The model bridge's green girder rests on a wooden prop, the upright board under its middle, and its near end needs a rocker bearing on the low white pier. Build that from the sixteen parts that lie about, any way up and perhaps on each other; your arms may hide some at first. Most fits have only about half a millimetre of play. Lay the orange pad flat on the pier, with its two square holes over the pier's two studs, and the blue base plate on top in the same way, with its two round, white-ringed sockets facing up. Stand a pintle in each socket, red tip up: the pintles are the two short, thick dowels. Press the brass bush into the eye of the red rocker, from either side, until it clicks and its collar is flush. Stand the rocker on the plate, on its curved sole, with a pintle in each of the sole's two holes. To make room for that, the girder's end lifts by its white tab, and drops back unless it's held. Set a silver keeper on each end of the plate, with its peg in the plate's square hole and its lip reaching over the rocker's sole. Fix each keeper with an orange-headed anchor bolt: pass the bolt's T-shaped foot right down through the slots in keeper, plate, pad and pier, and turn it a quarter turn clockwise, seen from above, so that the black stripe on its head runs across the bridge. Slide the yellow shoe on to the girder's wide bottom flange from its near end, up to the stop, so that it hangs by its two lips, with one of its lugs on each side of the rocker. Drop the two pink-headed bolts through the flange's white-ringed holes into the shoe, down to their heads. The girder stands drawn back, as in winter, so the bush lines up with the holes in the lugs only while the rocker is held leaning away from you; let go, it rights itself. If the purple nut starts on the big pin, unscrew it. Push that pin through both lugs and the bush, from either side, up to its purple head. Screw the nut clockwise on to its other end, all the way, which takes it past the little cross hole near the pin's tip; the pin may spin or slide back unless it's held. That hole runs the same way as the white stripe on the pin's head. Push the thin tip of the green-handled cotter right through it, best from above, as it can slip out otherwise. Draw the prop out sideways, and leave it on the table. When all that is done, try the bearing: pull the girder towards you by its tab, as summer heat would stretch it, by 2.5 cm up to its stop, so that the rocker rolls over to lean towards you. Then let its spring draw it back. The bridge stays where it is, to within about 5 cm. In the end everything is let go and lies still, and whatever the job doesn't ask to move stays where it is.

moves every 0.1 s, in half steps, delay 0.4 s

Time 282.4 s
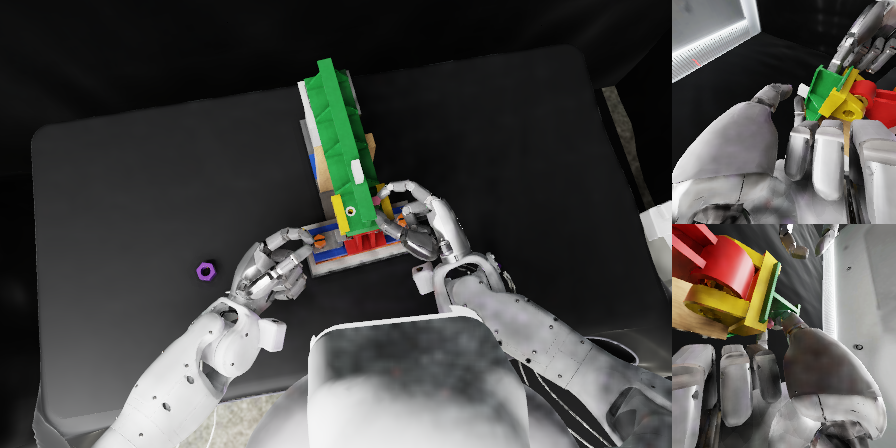C577 R520717311404499529471498404019e613701227 L490713294583452527515566573010e414694196

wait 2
R502504498503498494500e507492507
R507514491509490479500e525468524
R524526487518482464500e544440541
R554536490521482453500e556416543
R578538494520486450500e554410530
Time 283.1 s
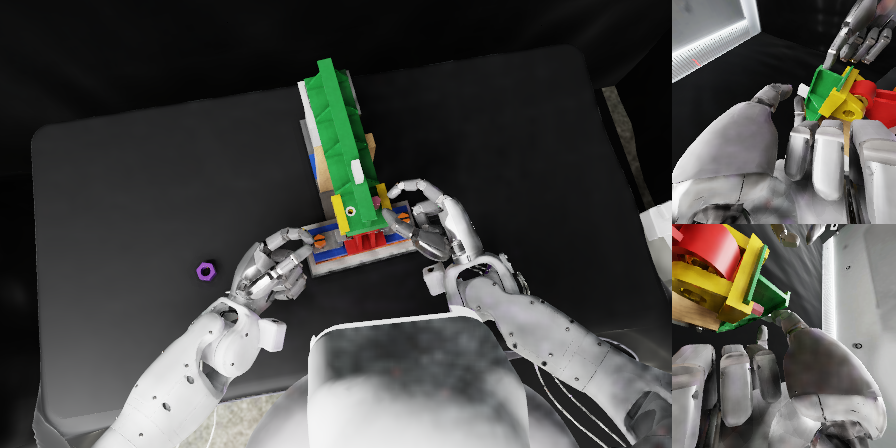C577 R523715310404500529471499404019e618696227 L490713294583452527515566573010e414694196

R583530500516492458500e544420517
R560516503510496473500e527448506
R524502504503498490500e510480502
hold
hold
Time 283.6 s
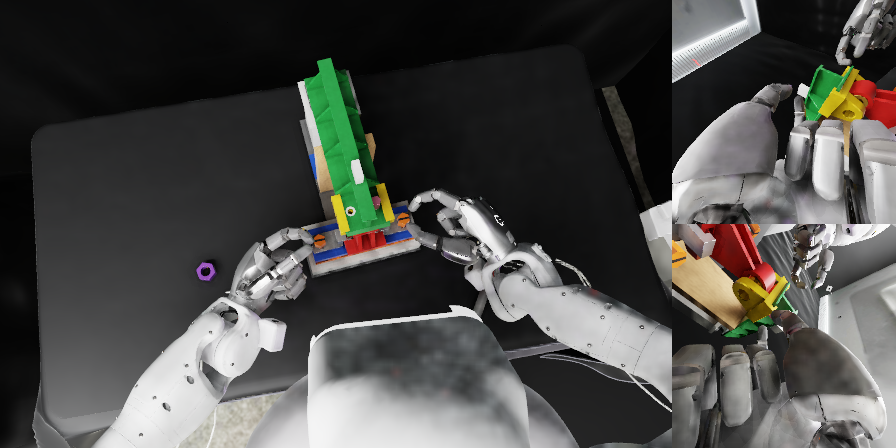C577 R535724306407532518488520403019e629681235 L490713294583452527515566573010e414694196

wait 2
R498502498e500500502
R491508493503496496500e497500506
R482514485505490493500e494502511
R473518478505486491500e491500519
R468524471506482489500e490500525
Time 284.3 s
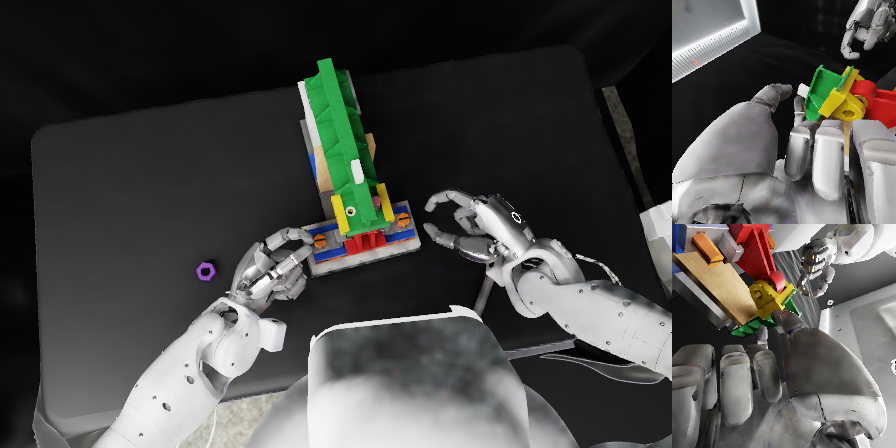C577 R540725307409538517492524403019e632675236 L490713294583452527515566573010e414694196

R464530468508476485500e487498530
R463534462511472483500e484496536
R468538457513470480500e484492538
R475544452516468476500e482486542
R485546453518464476500e481482544
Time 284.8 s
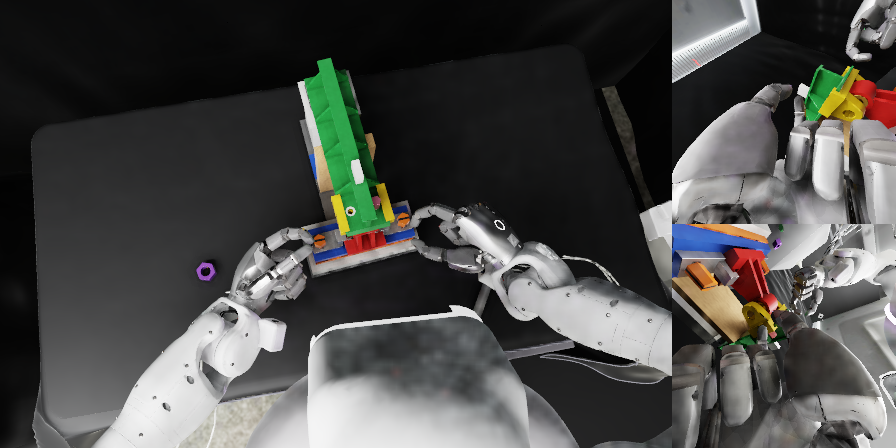C577 R534731300411546507507528404019e630674240 L490713294583452527515566573010e414694196

R499550455518462472500e479478545
R513552457519462470500e479472543
R530554464521462469500e479466543
R545552470521460467500e480462541
R562548481521462467500e480458539
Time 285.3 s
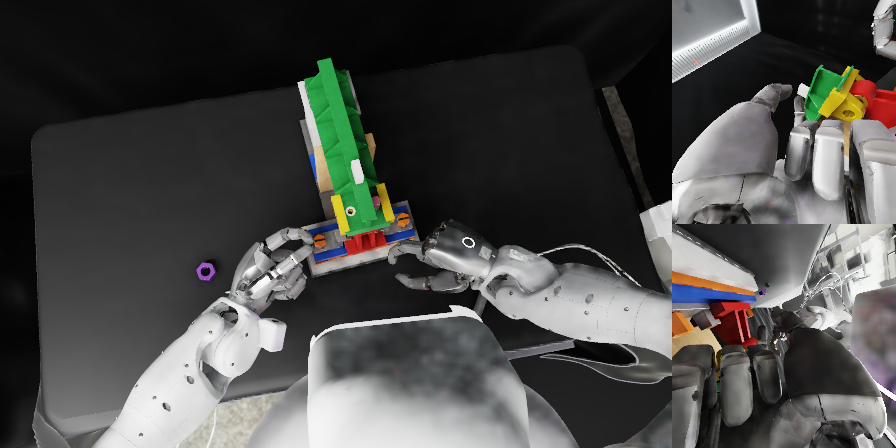C577 R528743287425565488543535417019e625671251 L490713294583452527515566573010e414694196

R576542491519464467500e480456535
R585536503519466467500e481454530
R590528508519468468500e484456526
R593520514517472470500e485456520
R588512519514476472500e487460516
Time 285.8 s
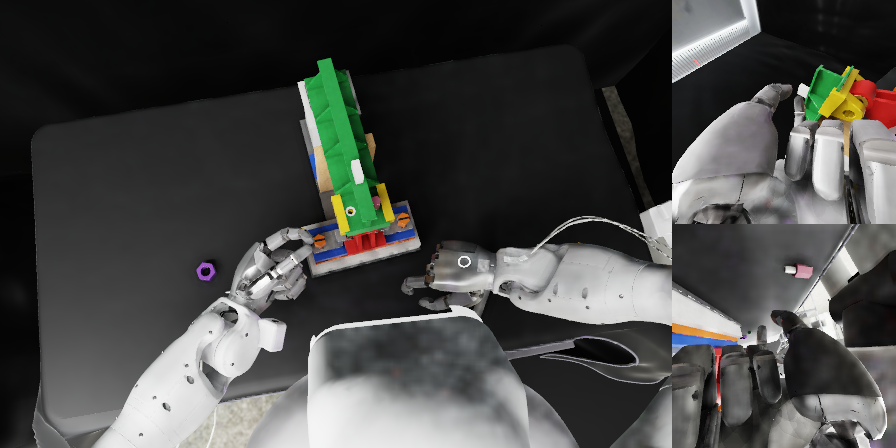C577 R541758278455587479579528446019e620661262 L490713294583452527515566573010e414694196

R580506520512480475500e488464512
R568502518509484481500e491470509
R548498515506488487500e493478505
R527498508503494492500e495486503
R508498503e498494502
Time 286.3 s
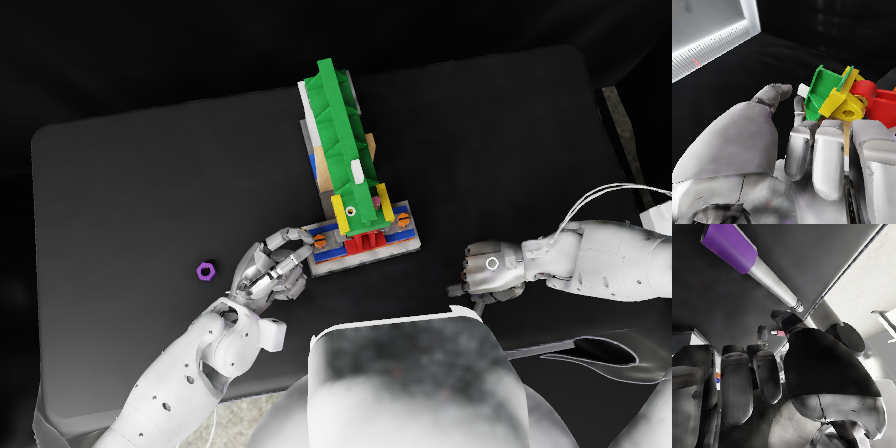C577 R566765280488598485596508473019e616650268 L490713294583452527515566573010e414694196

hold
hold
hold
hold
R500508500500498500509
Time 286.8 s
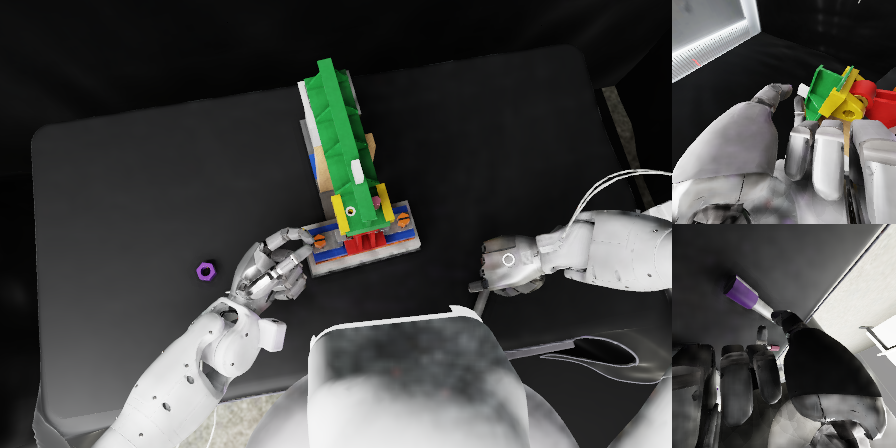C577 R575765282497599488598500479019e615646269 L490713294583452527515566573010e414694196

R500518500500498500509
R498522498500500500505
R499524496
R499522496
R499518496
R500512498
R500510498e507514493
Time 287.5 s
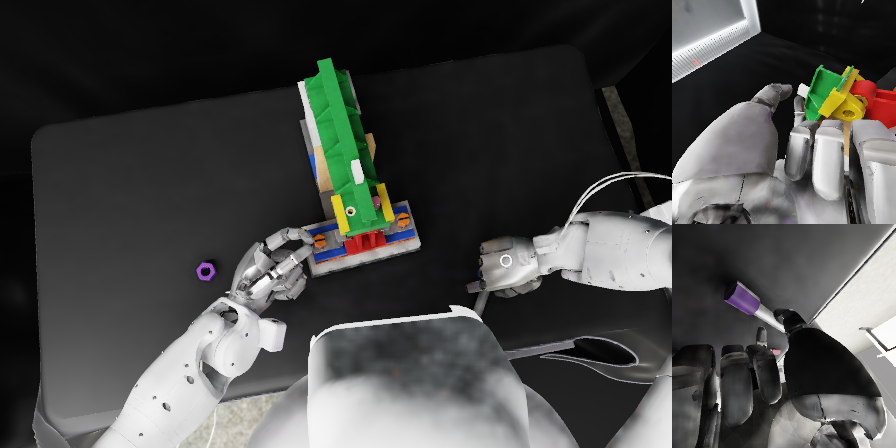C577 R575768282498599488598500480027e613649270 L490713294583452527515566573010e414694196

R498506498498500500479e507510493
R503502496498500500479
R500500500500500500495
hold
hold
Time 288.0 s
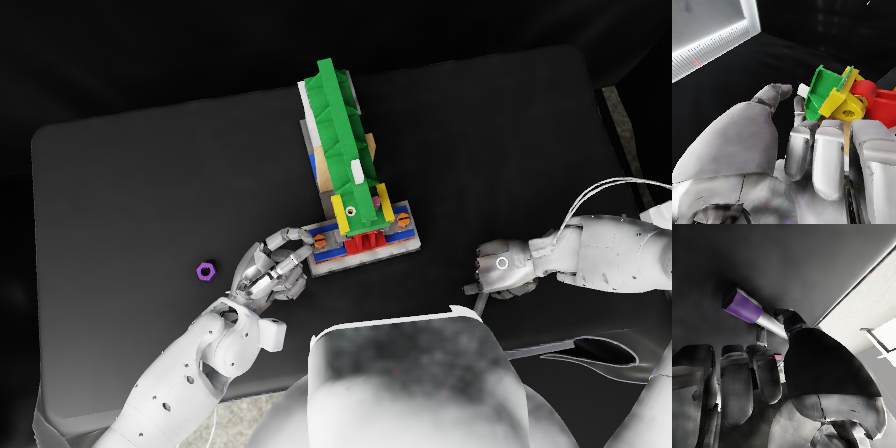C577 R574772282498599488598500480022e613652270 L490713294583452527515566573010e414694196

hold
R500488500500500500504
R500478500
R502474500
R502472500
R502472502
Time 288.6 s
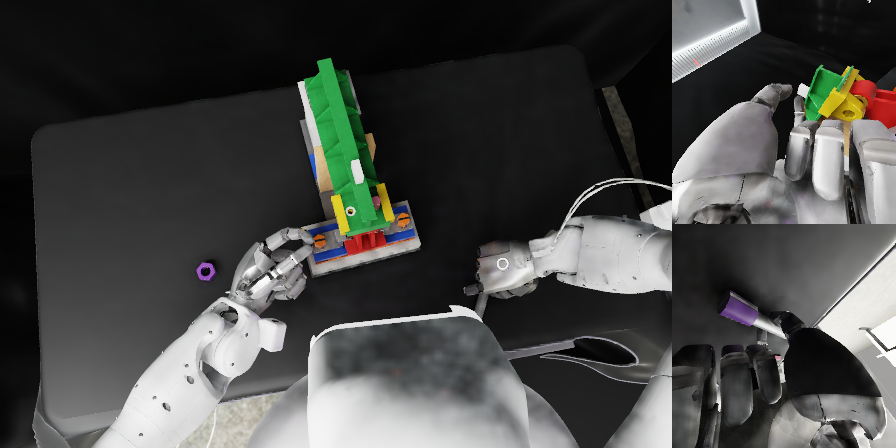C577 R574772282498599488598500480015e613652269 L490713294583452527515566573010e414694196

R500484502
R500482500
R500474498
R502472502
R502472502
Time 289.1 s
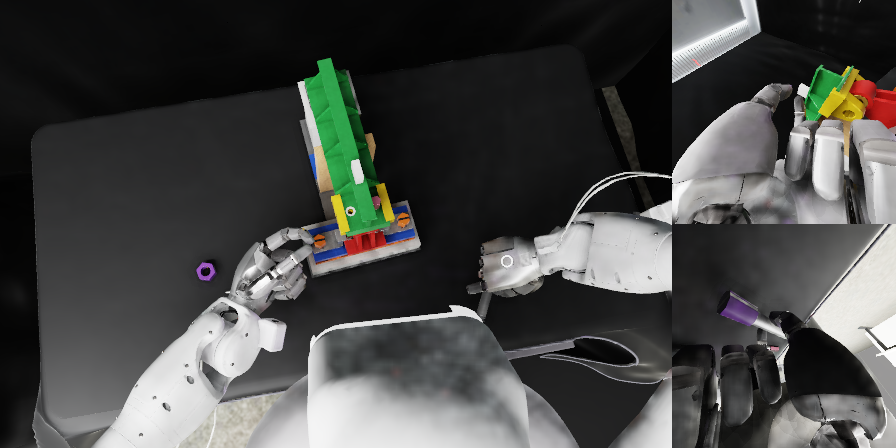C577 R574765282498599488598500480015e616647268 L490713294583452527515566573010e414694196

R500472500
R500482500
R502482502
R500476500e496474501
R500472500e493470503
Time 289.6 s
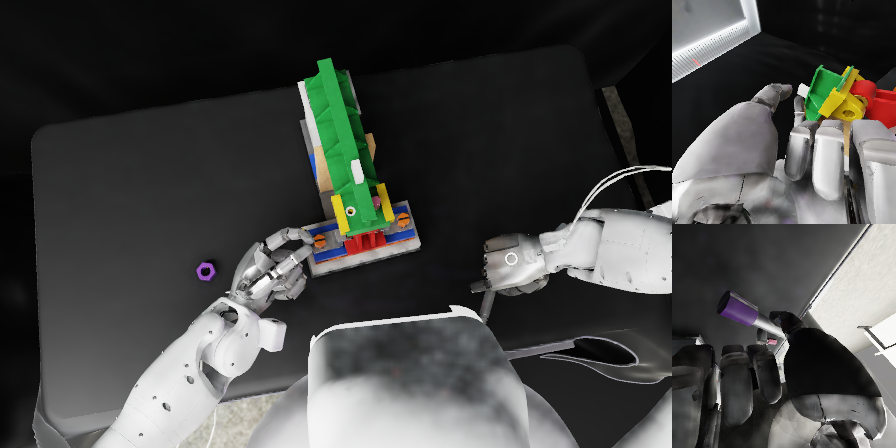C577 R574759281498599488598500480015e618642266 L490713294583452527515566573010e414694196

R500470502
R500472502
R500472502
R500476502
R500488500e489484506
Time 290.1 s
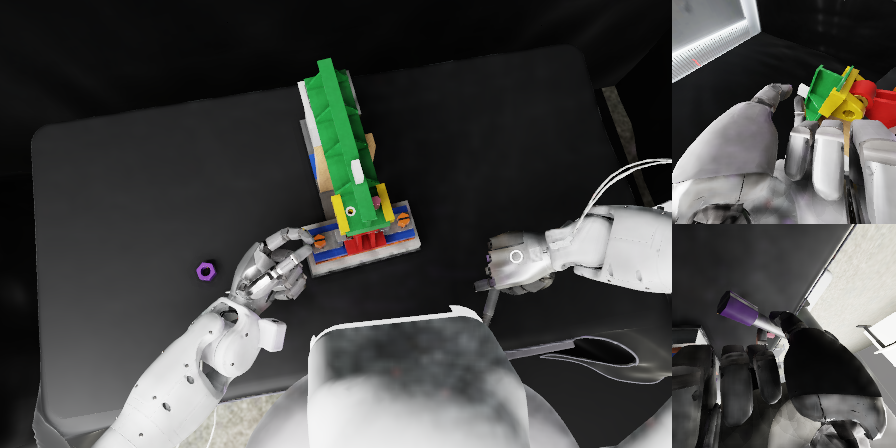C577 R574752281498599488598500480015e619636265 L490713294583452527515566573010e414694196

Re486490510
hold
hold
hold
hold
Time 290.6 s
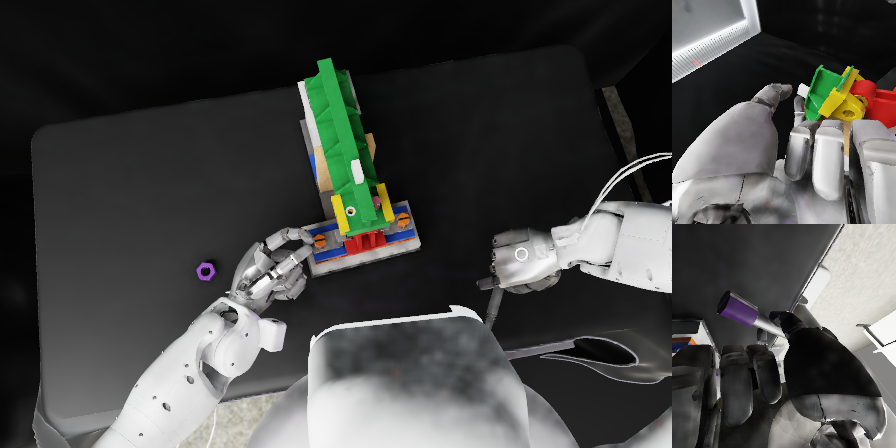C577 R574747281498599488598500480015e619631264 L490713294583452527515566573010e414694196

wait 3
R500500502e500502500
R497500506500504502500e498502502
R492500511500510502500e495502505
R487500516500514502500e493502507
R485502522499518504500e491502509
R482502528499522504500e488504512
R481500533497524504500e486502512
R480500539497528504500e484504514
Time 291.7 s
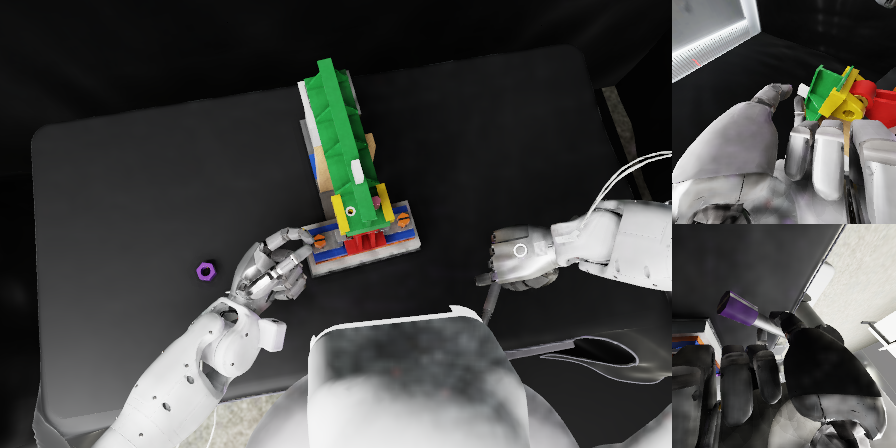C577 R573747283496599488597501475015e618631265 L490713294583452527515566573010e414694196

R479502543499530504500e481504515
R478502549499534504500e479504517
R480504554499538504500e477506517
R481506556499538504500e477506517
R483506558499540504500e475508518
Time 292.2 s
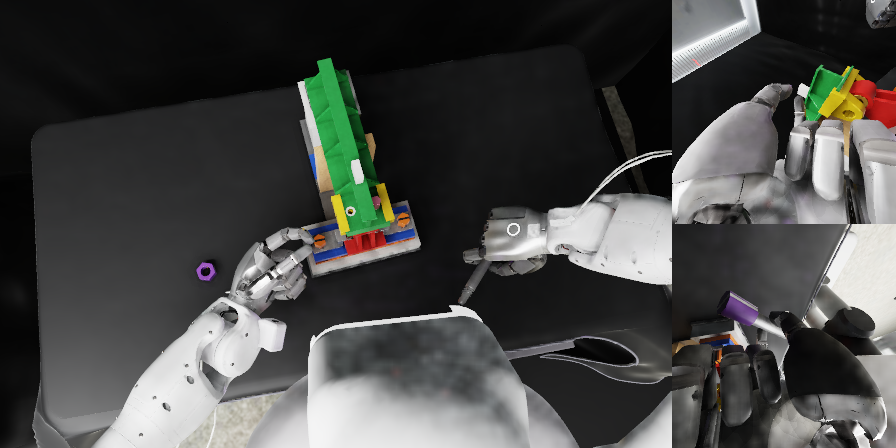C577 R568747292489599488588504453015e614632268 L490713294583452527515566573010e414694196

R487506561499544504500e473506518
R490508563499546504500e473508518
R494510564500546502500e471510518
R499510562498546502500e469510518
R501510559498548502500e469510518
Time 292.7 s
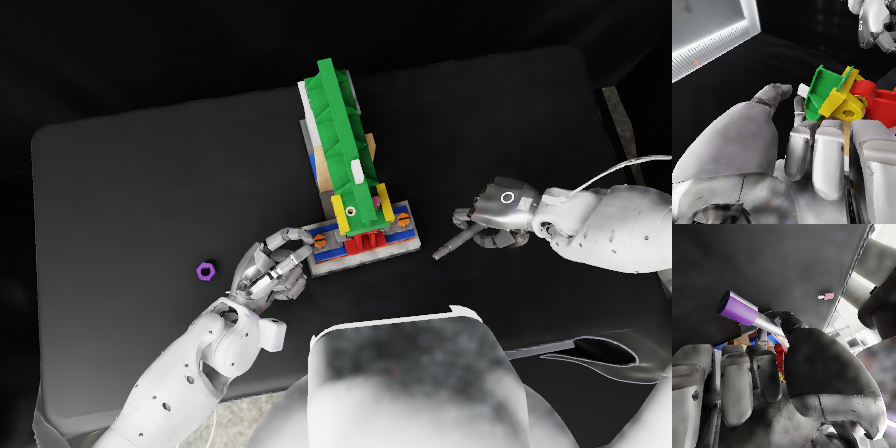C577 R563748307481598493564507423015e608633272 L490713294583452527515566573010e414694196

R506514555498548502500e469512516
R508516552498548502500e467514515
R511516546498550502500e467514515
R512516540498550502500e468514513
R513518532496548501500e466514513
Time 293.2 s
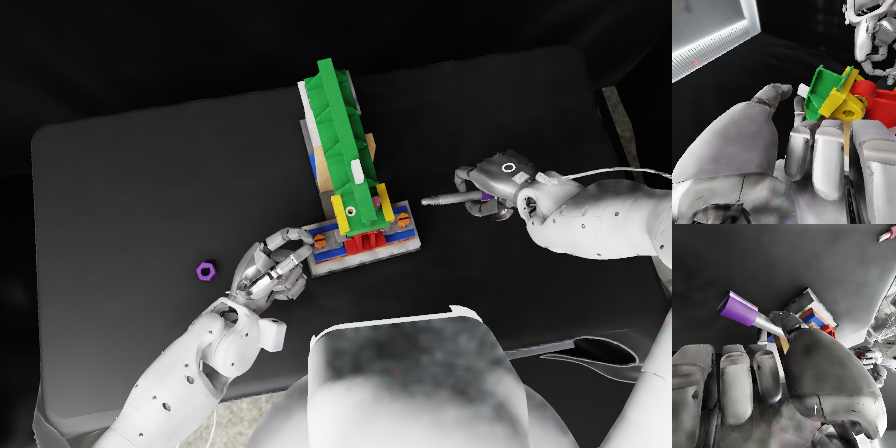C577 R563751325478597502522507403015e600635277 L490713294583452527515566573010e414694196

R514520526494546501500e466514511
R515522520494546499500e468516509
R514522512494544499500e468516509
R511522506494542501500e469514507
R510522500494542501500e471514506
